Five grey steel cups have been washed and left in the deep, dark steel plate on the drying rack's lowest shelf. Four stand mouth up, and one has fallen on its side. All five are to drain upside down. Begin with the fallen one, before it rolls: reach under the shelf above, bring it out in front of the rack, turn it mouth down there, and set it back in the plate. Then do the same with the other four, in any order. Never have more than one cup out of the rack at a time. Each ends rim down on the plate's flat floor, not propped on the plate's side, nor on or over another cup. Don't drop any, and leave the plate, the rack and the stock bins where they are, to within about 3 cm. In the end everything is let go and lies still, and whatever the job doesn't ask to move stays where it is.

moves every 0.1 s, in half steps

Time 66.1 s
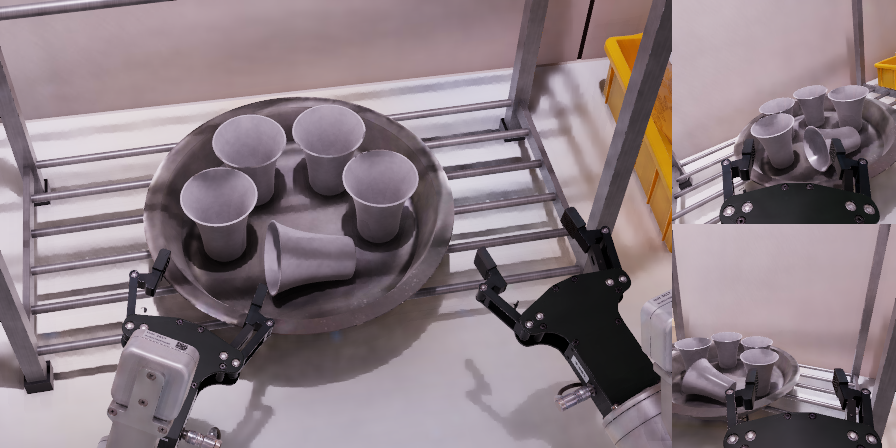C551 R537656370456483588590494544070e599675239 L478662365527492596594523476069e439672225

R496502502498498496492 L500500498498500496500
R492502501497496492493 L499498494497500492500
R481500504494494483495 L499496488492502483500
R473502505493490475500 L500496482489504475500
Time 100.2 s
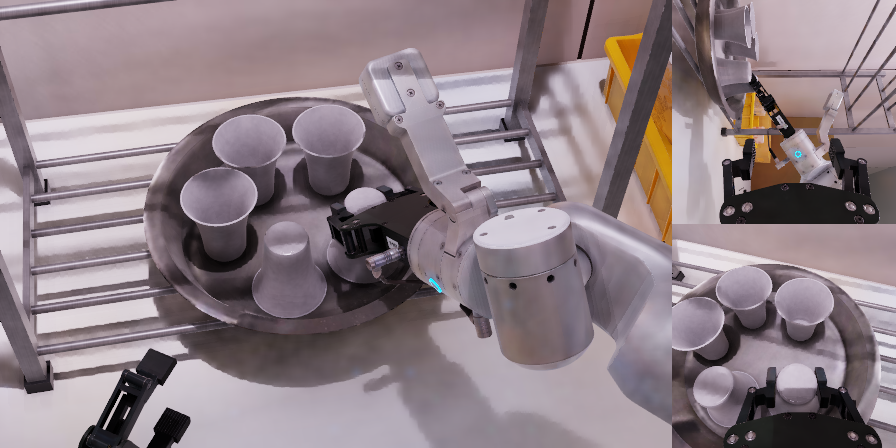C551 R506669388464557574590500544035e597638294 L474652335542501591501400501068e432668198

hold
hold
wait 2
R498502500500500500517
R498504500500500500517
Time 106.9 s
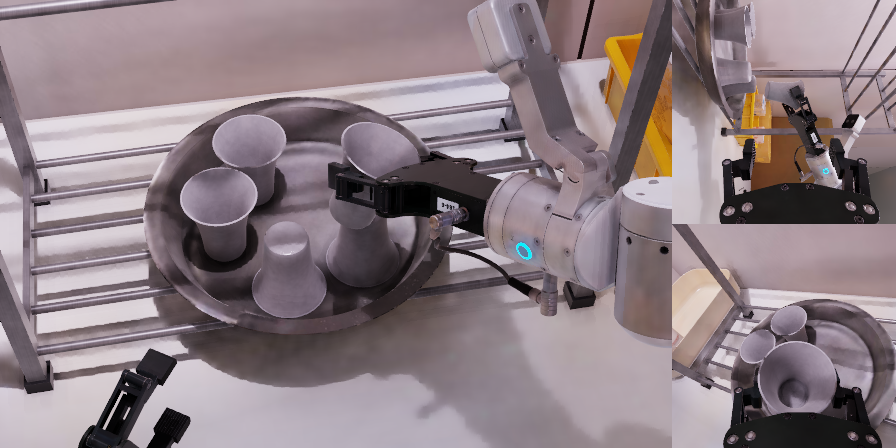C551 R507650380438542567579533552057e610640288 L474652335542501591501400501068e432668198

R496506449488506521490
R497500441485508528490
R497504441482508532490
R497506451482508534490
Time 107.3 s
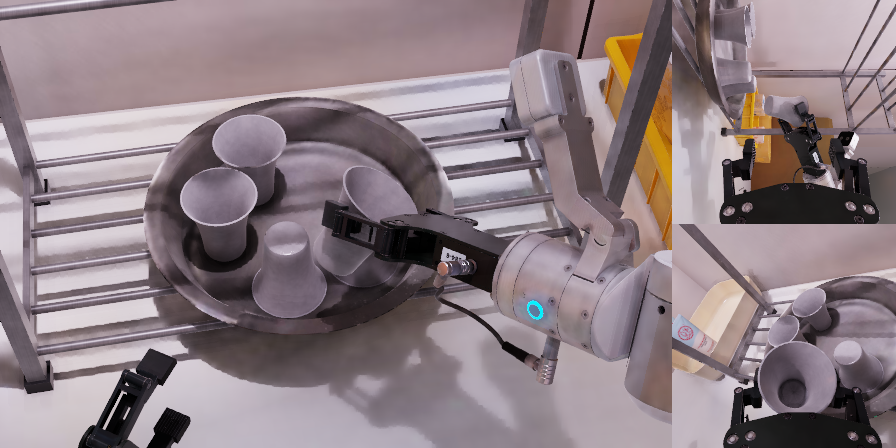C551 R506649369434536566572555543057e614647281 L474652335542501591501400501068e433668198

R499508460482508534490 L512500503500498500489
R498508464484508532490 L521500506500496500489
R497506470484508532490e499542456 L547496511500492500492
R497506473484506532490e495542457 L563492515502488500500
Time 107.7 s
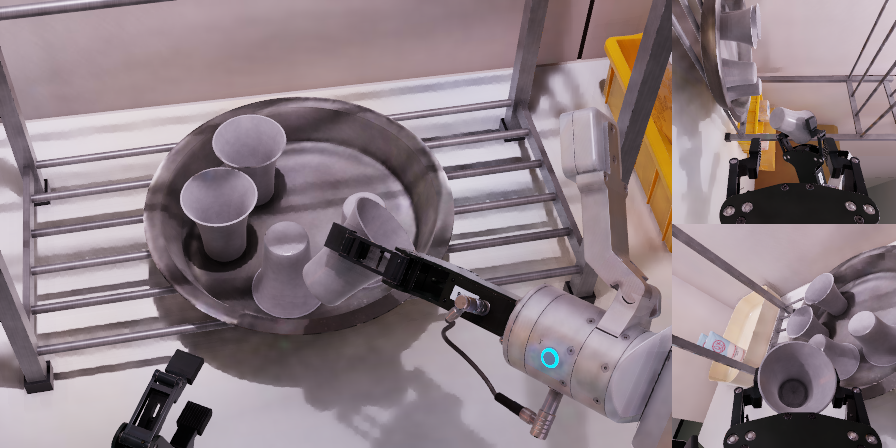C551 R506650362430527566559574532057e615654273 L480653336537503593502400502058e437671200

R496506483489504523490 L549488510502494496500
R498506484490504521490 L539490510500496496500
R496500481489506529490 L537492514502492500500
R496502485492504521490 L531490510
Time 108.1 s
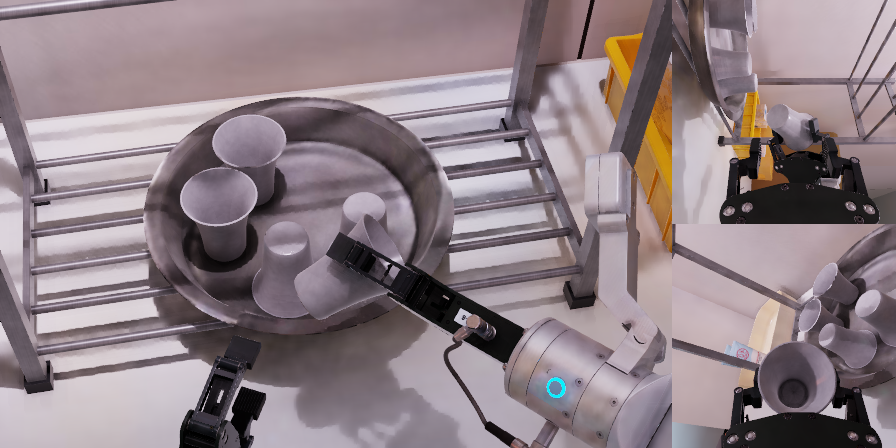C551 R505651359429520567546585524057e614659267 L488653338533502595501400501057e443674203

R497504488492504517490 L519492506
R497498488492504521490 L511496509500498500500
R496502483489504525490 L513496510
R498504486489506525490 L511494509500498500500
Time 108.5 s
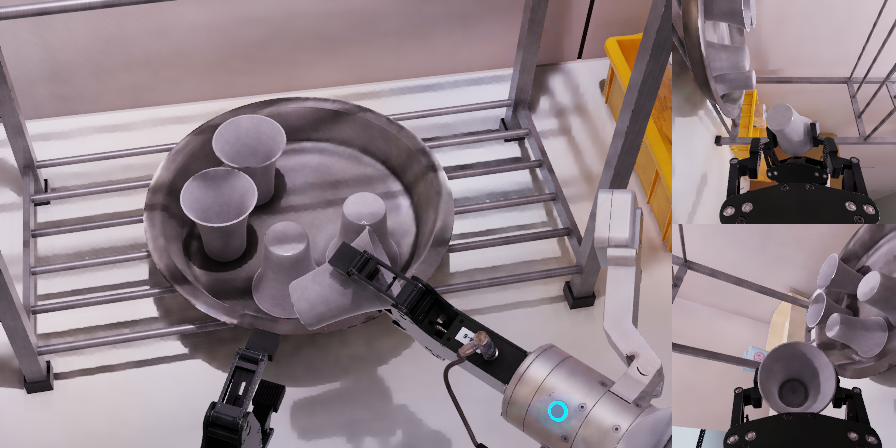C551 R505651357428514568535592518057e613662263 L490652340532502595501400502057e445675205

R500504486487506527490 L511496509e519508510
R500504484487506527490 L511494509502496500500e521508508
R500502486489508527490 L511496509
R498502486487506527490 L511496509
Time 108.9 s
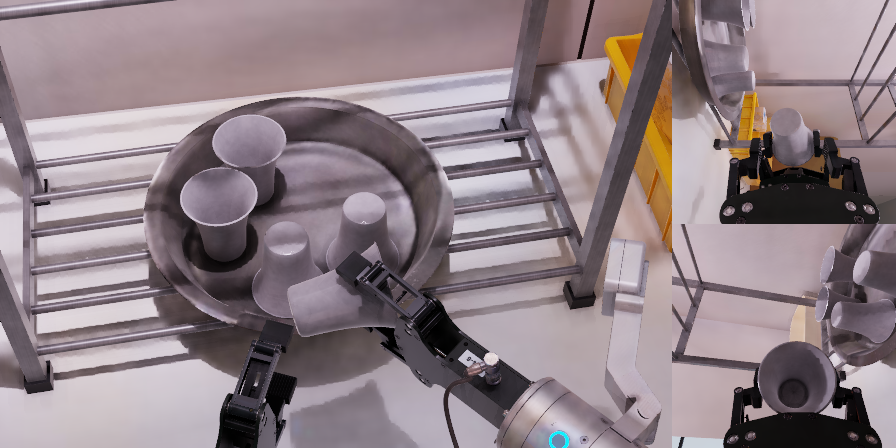C551 R505651354430506571516599507057e610667256 L492652341530502596501400502057e449676206

R498504486487506525490 L509496513
R499502488489506525490 L506494515500498500500
R499502490492504517490 L505494513
R501502494495504511490 L505494509
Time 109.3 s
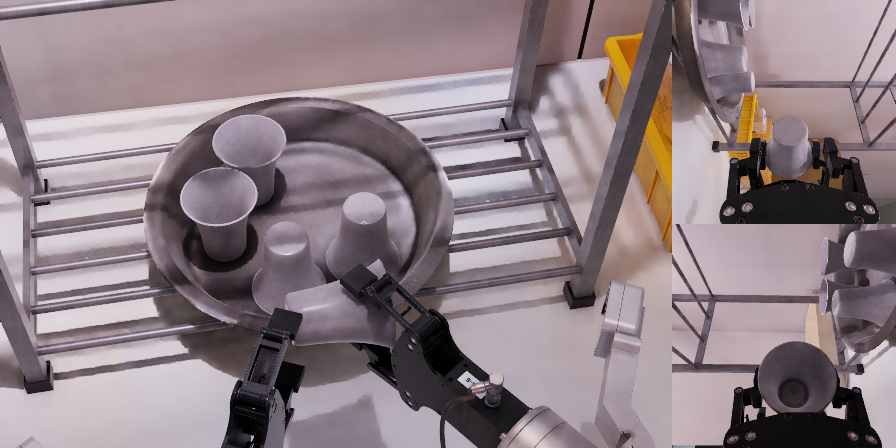C551 R504652352431502573503600500057e608670251 L493652343529502596501400502057e450677209

R502498498499502506490 L503496506
L502496504
L500496502
L500496502
L500496502
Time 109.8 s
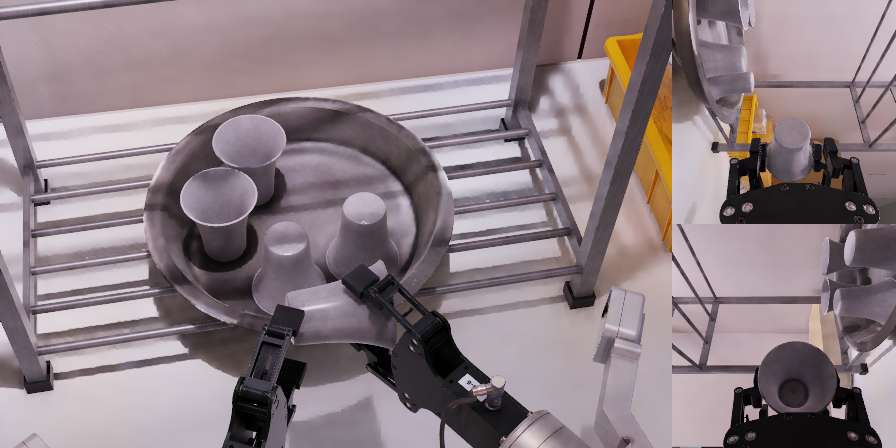C551 R504652351432500573500600500057e607670250 L494652344529502596501400502057e450677209

hold
hold
hold
L503500508
L508500519
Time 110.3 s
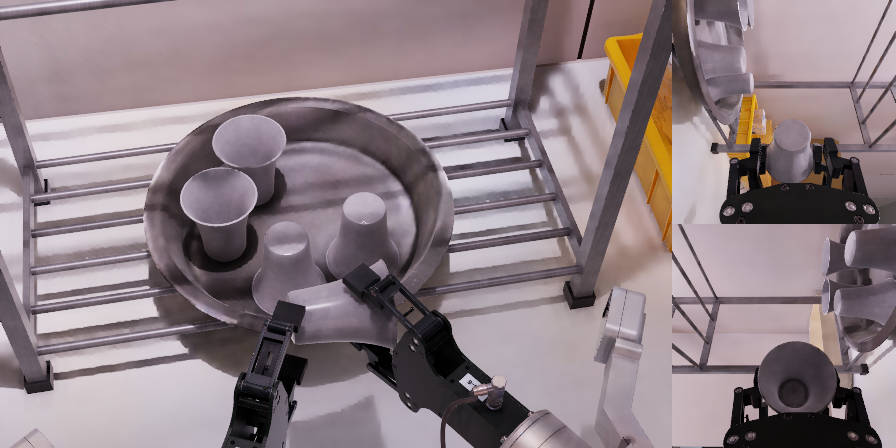C551 R505652351432500573500600500057e608670250 L494652345529502596501400502057e451677211

L509498527
L511498529
L507498523
L506498517
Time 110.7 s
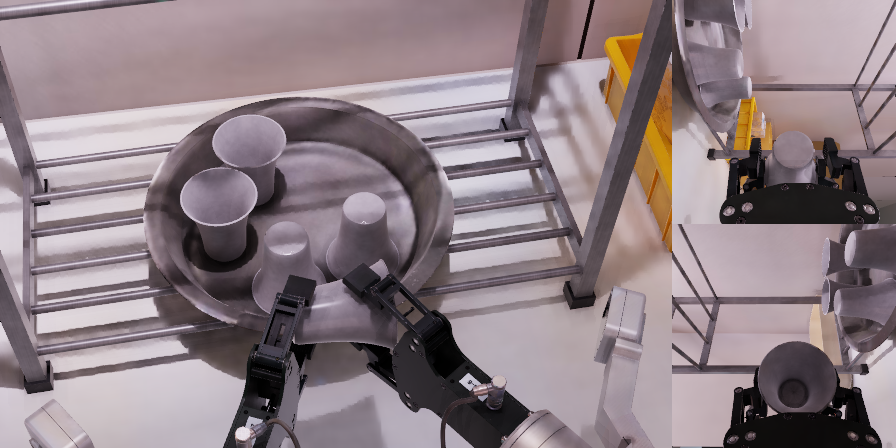C551 R505652351432500573500600500057e608670250 L496652350529502596501400502057e452677215

L503500510500500498460
L502500504500500498460
L502498500500500500460
L500498500500500500465
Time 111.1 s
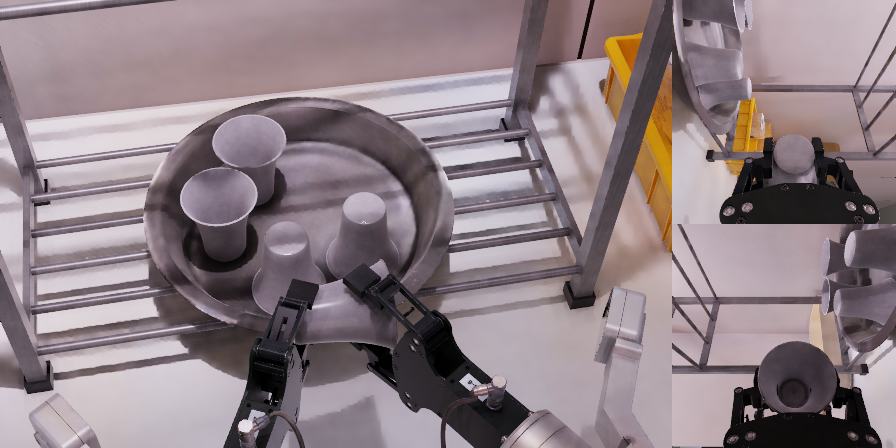C551 R505652351432500573500600500057e608670250 L496652351529502596500400502035e453677216

R500500500500500500514 L500498500500500500465
R500500500500500500514 L500498500500500500465
R509500491500500500512
R518500480
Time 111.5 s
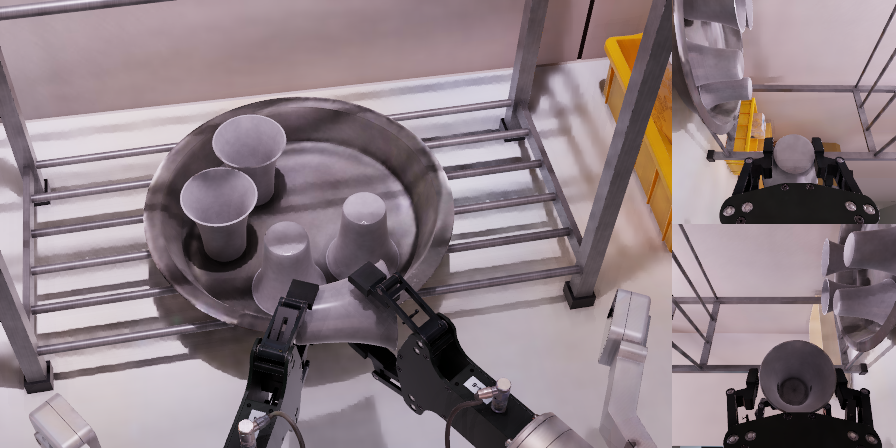C551 R506652350432500573500600500069e609670248 L496652351529502596500400502035e453677217

R538500468
R553500460
R546504467
R551504478498498500500 L500500502500500504490
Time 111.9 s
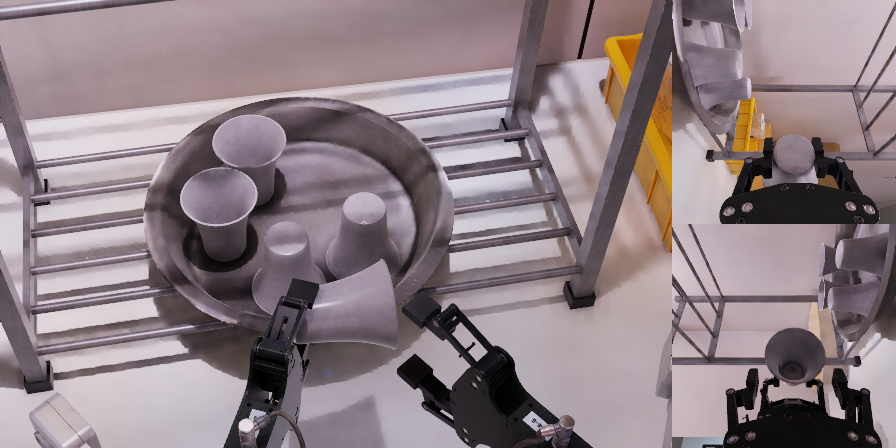C551 R515651344432500573500600500069e618667242 L496652351528502596501400502035e453677217

R564502485 L502500502499500508490
R553502492500498498500 L502498502501502506490
R534504498 L501498506500502516490
R528500503 L501500510499502528490
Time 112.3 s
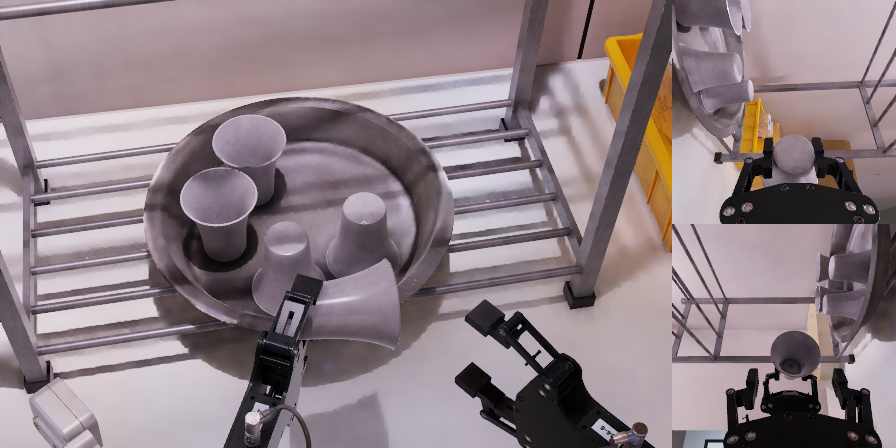C551 R524652343431500572500600500069e625662238 L496652352529504596507400502035e452677218

R522500502 L503496512498504534490
R516500502 L501492512498504538490
R514500502500498500500 L500490514499504540490
R514500504 L502490514500504538490
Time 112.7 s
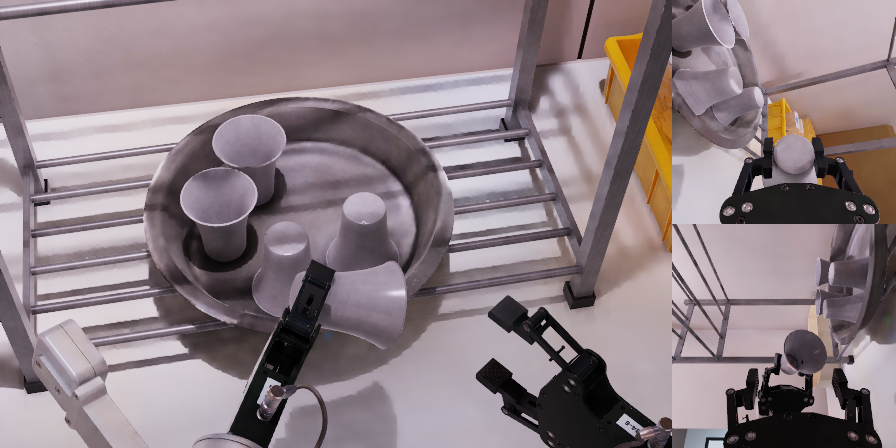C551 R528651343430500572500600500069e628660237 L497651355529515594536407503035e445674227

R515502506e501500492 L500492514498504538490
R516502504e501500492 L500494516498504538490
R516502504 L500492516500504538490
R514502504 L500494516499504540490
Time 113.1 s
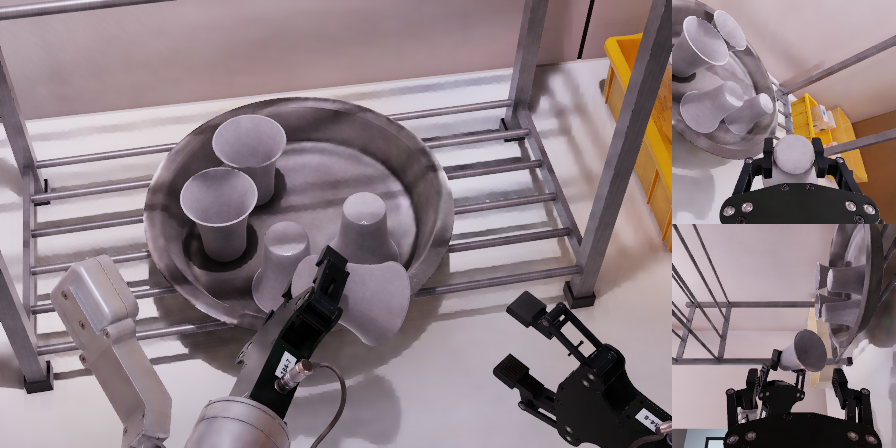C551 R531651344430500571500600500069e629660236 L498650357528523593558418503035e442670234

R512502503498498500500 L498494516499504540490
R510502503 L498494518500504538490
R508502503 L498494518498504538490
Re493508493 L500494518498504538490
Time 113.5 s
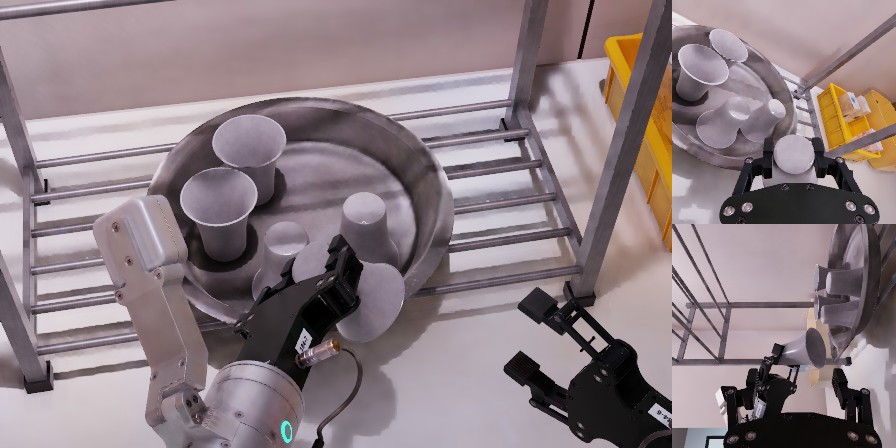C551 R532651345429501571500600499069e630659236 L498650359523532592578438502035e439665243

Re489510493 L500490518500504538490
L500492518500504538490
L502490520500504538490
L503490523500506538490
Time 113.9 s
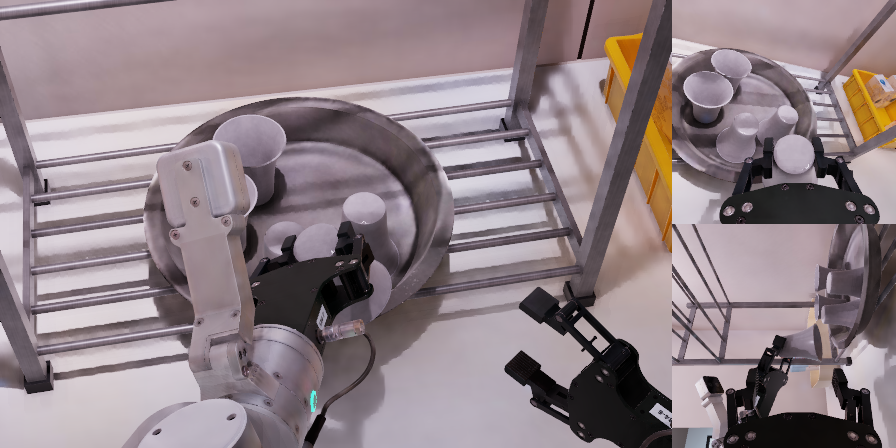C551 R533651345429500571500600499069e629660235 L499649363516539590594465499034e438658253

L505490529502506538490
L502492534502506538490
L504496551504508533490
L502498569507510527490
